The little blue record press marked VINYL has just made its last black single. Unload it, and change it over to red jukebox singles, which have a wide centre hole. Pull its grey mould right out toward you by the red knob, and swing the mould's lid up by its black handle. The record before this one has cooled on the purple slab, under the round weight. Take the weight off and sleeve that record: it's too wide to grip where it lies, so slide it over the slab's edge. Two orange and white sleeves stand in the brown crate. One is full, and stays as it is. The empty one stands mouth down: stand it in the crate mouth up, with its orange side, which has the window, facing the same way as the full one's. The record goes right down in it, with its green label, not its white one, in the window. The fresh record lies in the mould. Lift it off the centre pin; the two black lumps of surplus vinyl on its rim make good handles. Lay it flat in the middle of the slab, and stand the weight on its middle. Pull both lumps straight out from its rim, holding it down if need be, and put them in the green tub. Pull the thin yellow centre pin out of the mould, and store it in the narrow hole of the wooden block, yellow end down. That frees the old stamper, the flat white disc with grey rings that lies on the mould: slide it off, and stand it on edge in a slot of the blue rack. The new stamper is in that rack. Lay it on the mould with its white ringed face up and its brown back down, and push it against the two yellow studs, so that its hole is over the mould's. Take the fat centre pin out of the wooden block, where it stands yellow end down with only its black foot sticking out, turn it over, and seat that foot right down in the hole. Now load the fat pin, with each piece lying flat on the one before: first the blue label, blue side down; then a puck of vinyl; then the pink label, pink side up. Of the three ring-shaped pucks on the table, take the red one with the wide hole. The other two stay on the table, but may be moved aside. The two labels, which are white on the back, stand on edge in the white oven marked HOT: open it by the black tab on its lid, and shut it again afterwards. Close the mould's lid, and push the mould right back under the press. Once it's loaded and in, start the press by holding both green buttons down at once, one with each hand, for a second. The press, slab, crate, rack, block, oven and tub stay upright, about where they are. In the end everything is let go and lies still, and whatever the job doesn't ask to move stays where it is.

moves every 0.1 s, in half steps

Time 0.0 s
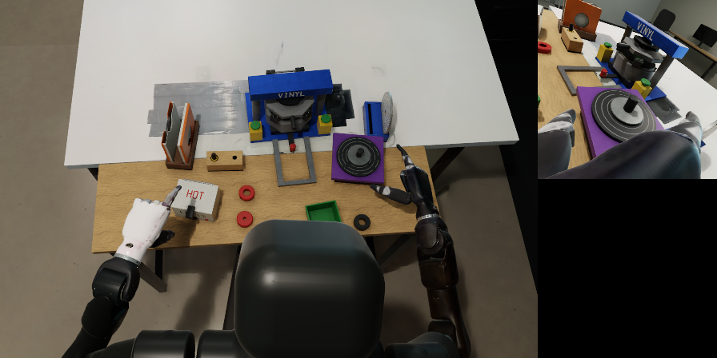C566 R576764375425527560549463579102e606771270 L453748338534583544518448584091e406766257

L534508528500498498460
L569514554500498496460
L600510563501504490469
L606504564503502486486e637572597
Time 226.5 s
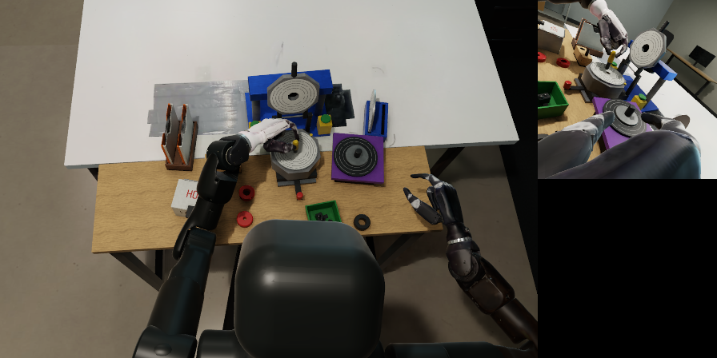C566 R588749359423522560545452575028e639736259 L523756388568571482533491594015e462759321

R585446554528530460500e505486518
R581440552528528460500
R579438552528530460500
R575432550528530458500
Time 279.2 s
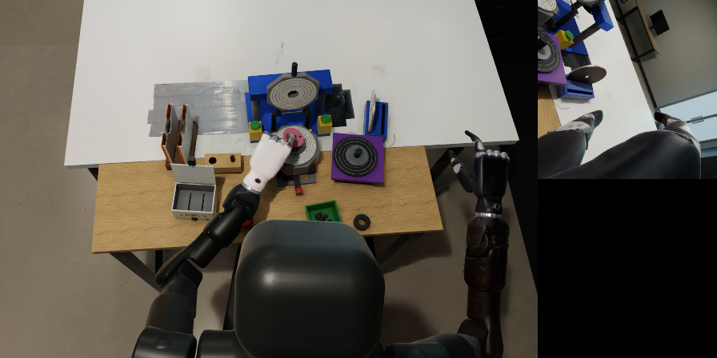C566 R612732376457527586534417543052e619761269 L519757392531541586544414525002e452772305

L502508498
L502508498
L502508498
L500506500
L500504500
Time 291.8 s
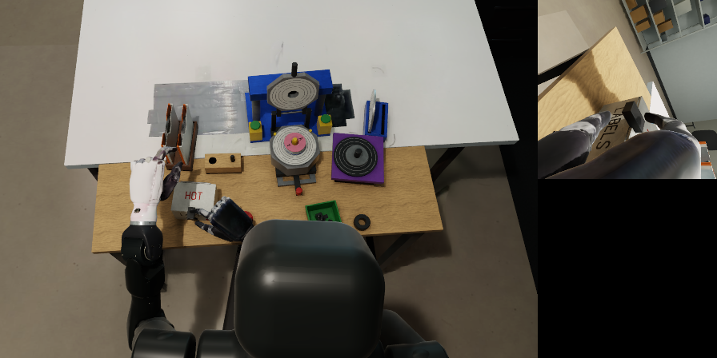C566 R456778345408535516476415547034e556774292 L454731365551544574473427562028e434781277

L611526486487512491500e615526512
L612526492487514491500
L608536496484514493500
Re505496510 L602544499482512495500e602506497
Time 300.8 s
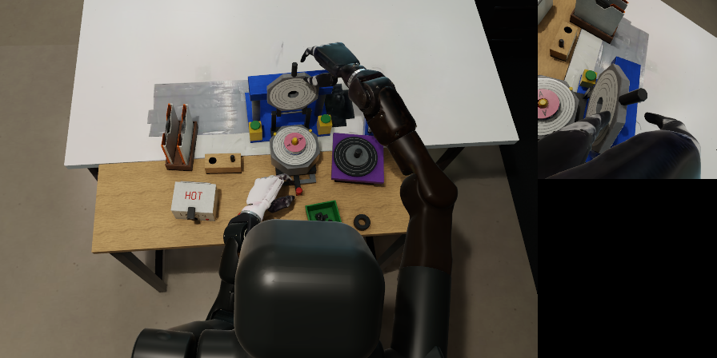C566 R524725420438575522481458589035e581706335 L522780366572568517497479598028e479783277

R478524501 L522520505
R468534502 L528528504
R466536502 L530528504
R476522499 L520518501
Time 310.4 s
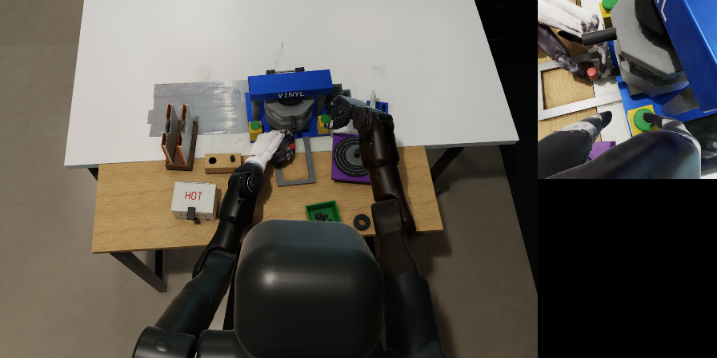C566 R543770412443581508517502599032e571734329 L523782401572567517497478598028e473769308

L472482492
L466480494
L470474464516490507500
L474466435535484514500
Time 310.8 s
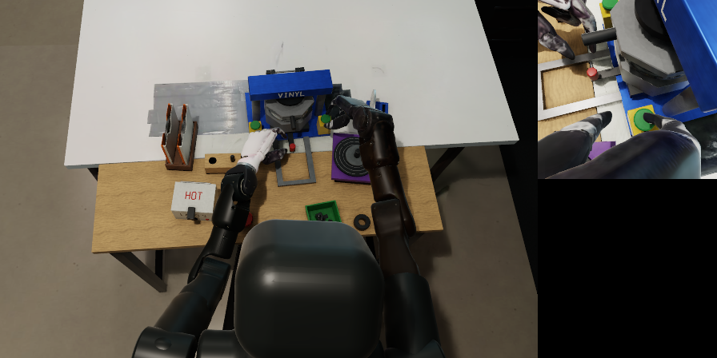C566 R543770412443581508517502599032e571734329 L518776399569569523495472596028e470772306

L484474419541482516500
L486482421539480516500
L473482451529478520500
L463484480521476525500
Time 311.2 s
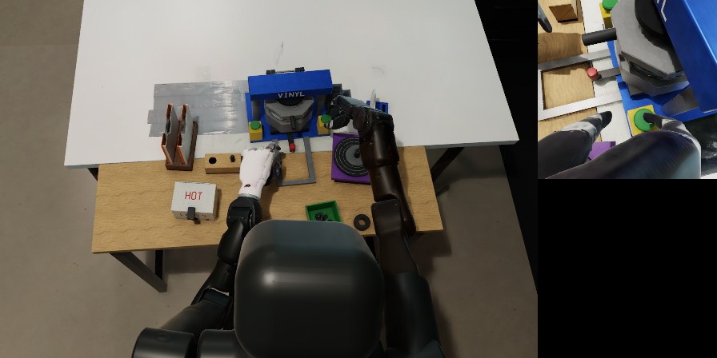C566 R543770412443581508517502599032e571734329 L513770386550567554488443582028e471780290

L455488528493484520500e515488523
L455492562465494514500e514462577
L458482578456498506500
L466470574458504502500
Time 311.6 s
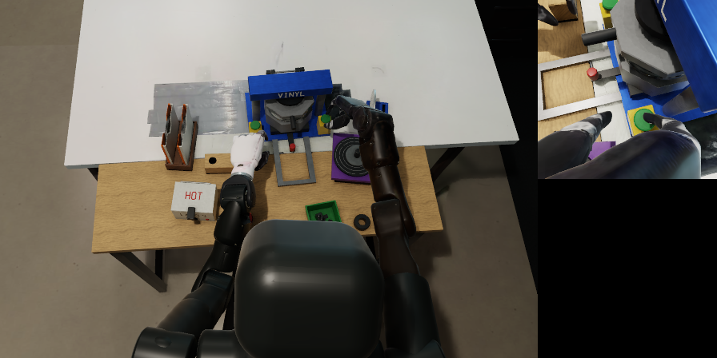C566 R543770412443581508517502599032e571734329 L505771396542583536491464593028e472773302

L465472566456506500500
L463474558454506500500e496414604
L467470550456506500500e499406596
L476468543456508498500
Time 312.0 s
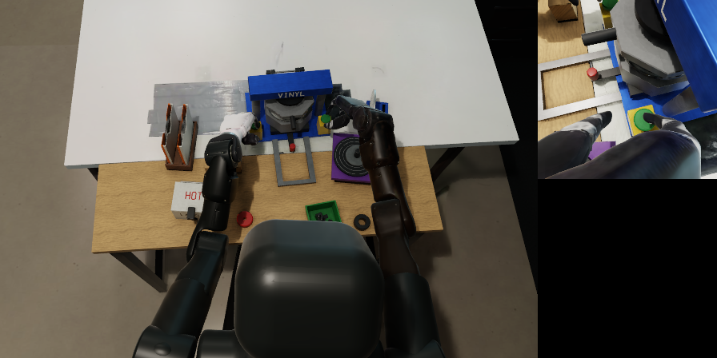C566 R543770412443581508517502599032e571734329 L499770405543590502496499600028e470759320

L486472529474506499500
L491476519
L500490504
L500504498
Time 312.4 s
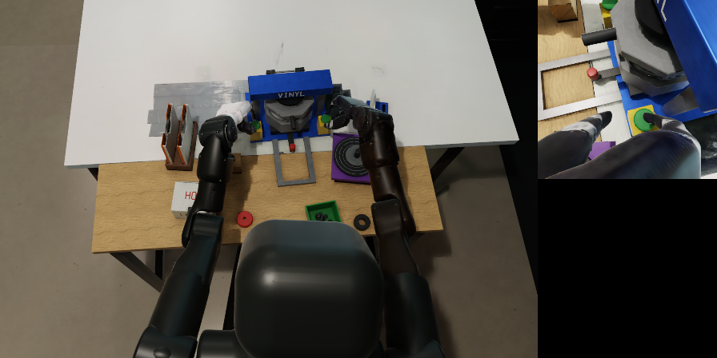C566 R543770412443581508517502599032e571735329 L497766409542591497497505600028e468751327

L500504498
L500504498
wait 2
R500512500 L500514498
R500524498 L500526498
R500522496 L500522498
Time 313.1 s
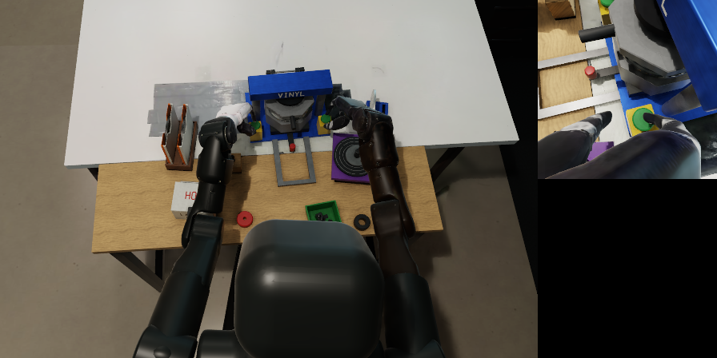C566 R543772412443582509517501599032e571735329 L497768409542590496497506600028e468751326

R500524496 L502524496
R500522498 L502522498
R500522496 L502524498
R500516496 L502516498
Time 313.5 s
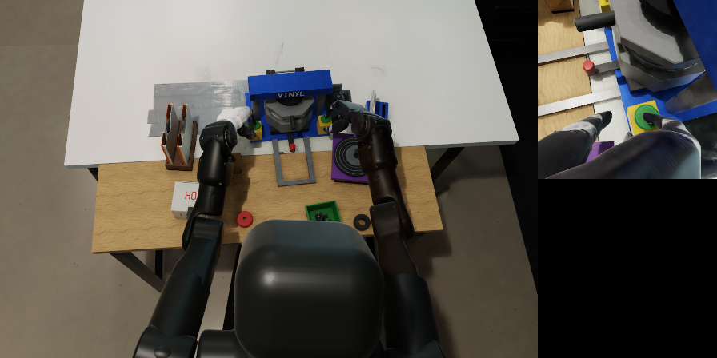C566 R543775412443582508517502599032e571736328 L497772408542590496497506600028e468753325

R498514496e486508497 L502514498
R498514498e484508497 L502516498
R490518495 L502522498e514508491
R494520494 L502524496e514508491
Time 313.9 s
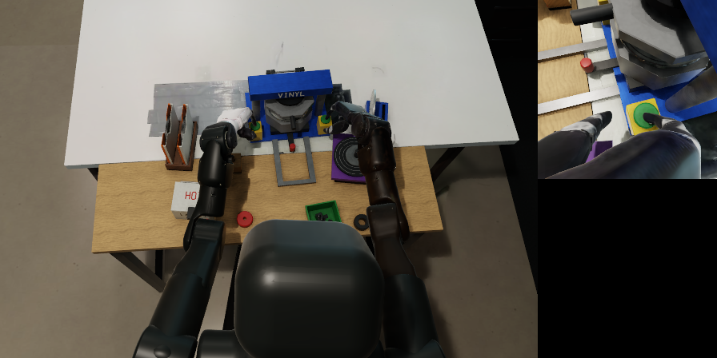C566 R544777412443582509517501599032e569738328 L497773409543590496498505600028e469754325

R496518494 L504520496
R498514494 L502518494
R498512494 L502516494
R498512494 L502516494
R498512494 L502516494
R498512494 L502516494
R498510494 L502516494
R498510494 L502516494
R498510494 L502516494
R498508494 L502516494
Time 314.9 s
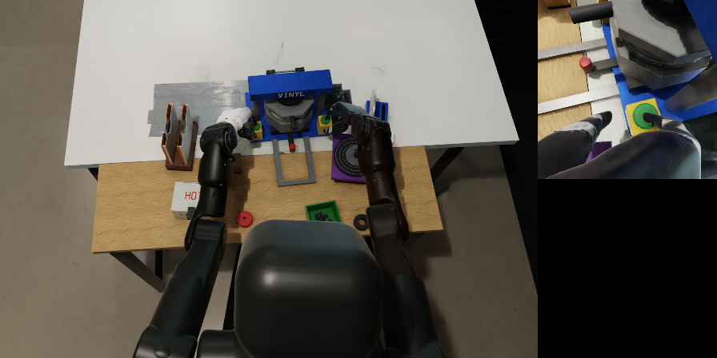C566 R543778412443581509517501599031e569738328 L497773409543590497497505600028e470754324

R498510494 L502516494
R498508496 L502516494
R498508496 L502516494
R498508496 L502516494
R498508496 L502516494
R498508496 L502516494
R498508496 L502516494
R498508496 L502516494
R498508496 L502516494
R498508496 L502516494
R498508496 L502516494
R498494496 L502502494
R498478496 L502486494
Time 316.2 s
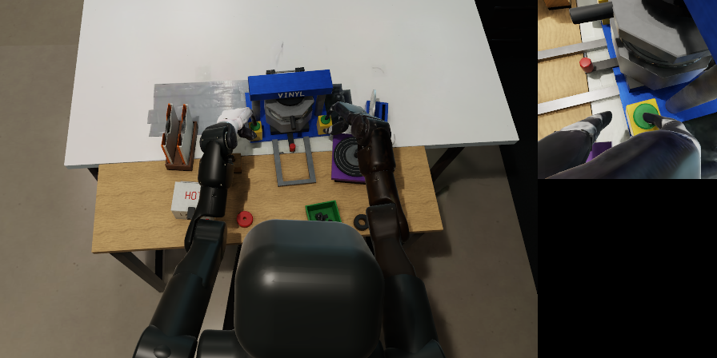C566 R543778412442581509517501599031e569738328 L497773408543590496498505600028e469754325

R498466496 L502474496
R500456500 L500464500
R539444486518504497500 L461456488516496499500
R574434470534508496500 L423446478532492498500
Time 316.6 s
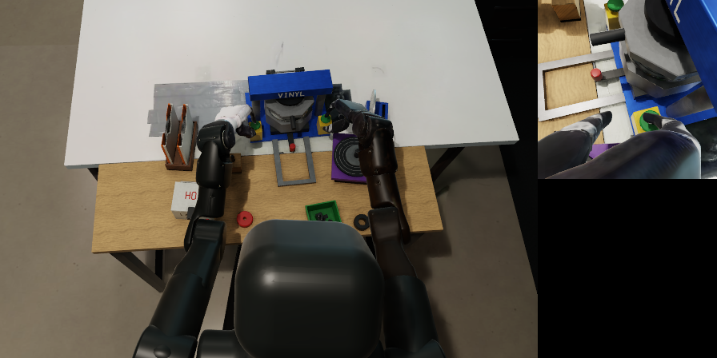C566 R542771410442581510516500599031e570740327 L497767407544590498498503600028e469754325

R604448454540512498500e554598429 L396458468536488498500
R615470444536512498500e546592423 L390472460534488498500
R603470442536512500500 L394470460534490498500
R599464445536512498500 L394464462534488498500
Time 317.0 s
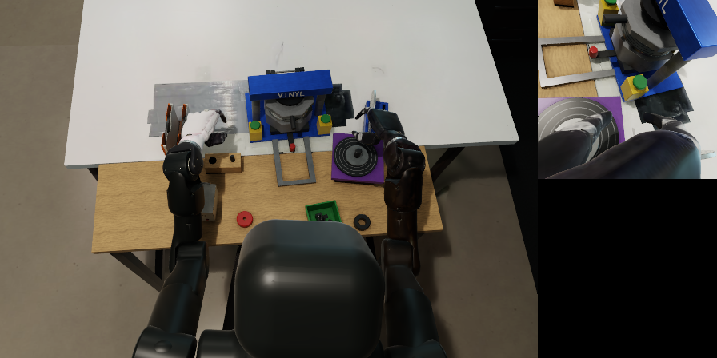C566 R562759401444574538523470592031e580757312 L476756399546585526491475596028e458766314

R603458446536512496500 L394464462534488500500
R603454446538512496500 L396462462536488500500
R603452446538512496500e533540436 L394464462534488498500e431530442
R601456444536510496500e529534436 L396464462534488498500e431524442
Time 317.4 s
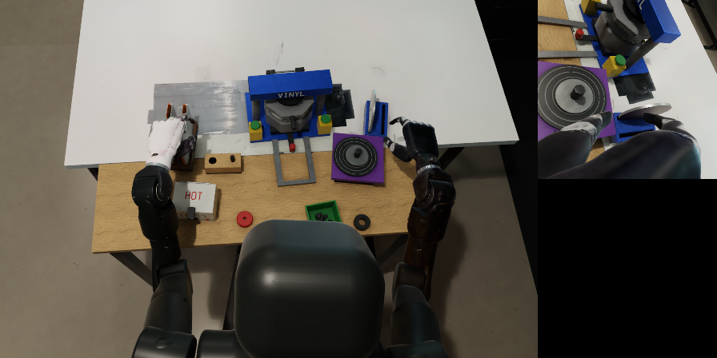C566 R581749392448561560528446579031e588766300 L457747392546574550484451586028e447772304

R595454445536510498500 L392464462532488500500
R595454445536510496500 L396464462532488500500
R599452447538512496500 L396462462534488500500
R599452447536512496500 L398462461534488498500
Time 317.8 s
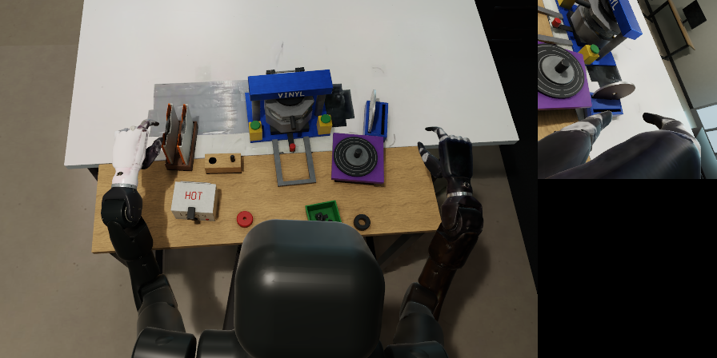C566 R598739383452542577533427560031e594770288 L438737385543557570478431569028e437775294

R595452445536512496500 L396464462532488498500
R595450447536512496500 L396466464532488498500
R558472467520506497500e540496460 L435484477516492499500e458498466
R523492489e531494476 L474502491e473498477
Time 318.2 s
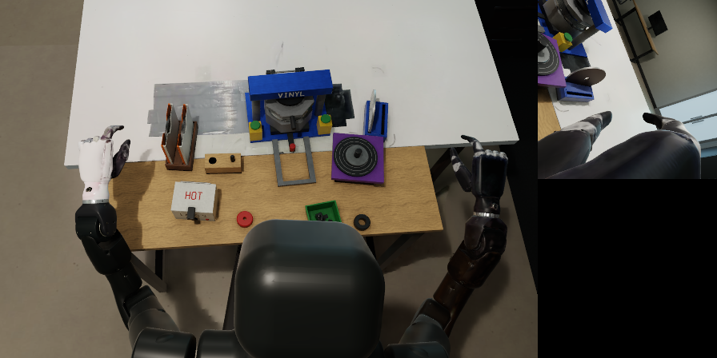C566 R612732376457527586535417543031e599771280 L423731379539543581474421555028e430775288

R504496498 L498506498
R502490498
R502488498
R500488500
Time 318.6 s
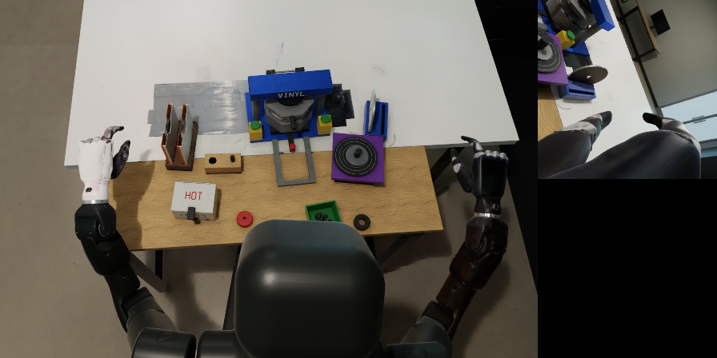C566 R612733376457528586534417544031e601771279 L423732379539544581474421556028e429775287

R500492500
R500494500
R500496500
hold
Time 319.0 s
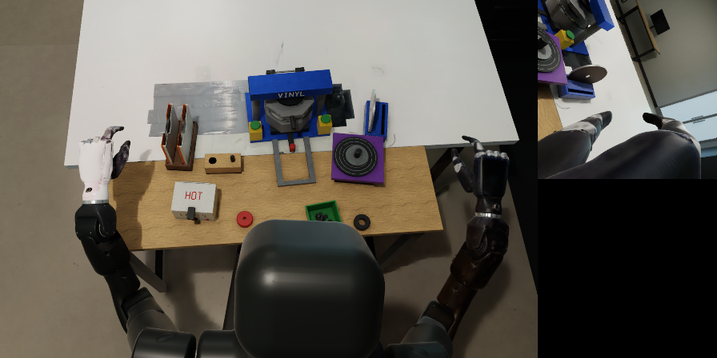C566 R612732376458528586534417544031e601771279 L423732379539544581474421556028e429775287

hold
hold
hold
hold
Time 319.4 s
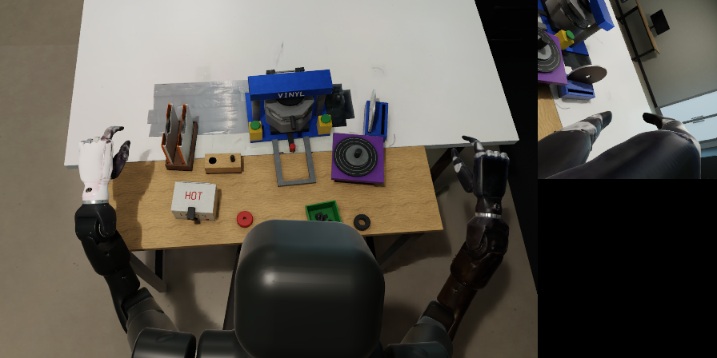C566 R612732376458528586534417544031e601771279 L423732379539544581474421556028e429775287

hold
hold
hold
hold
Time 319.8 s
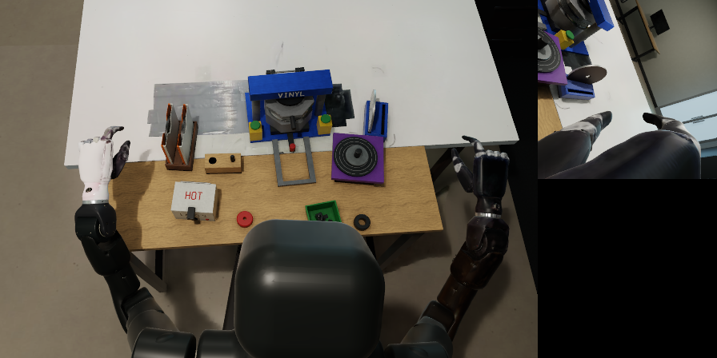C566 R612732375458528586534417544031e601771279 L423732379539544581474421556028e429775287

done
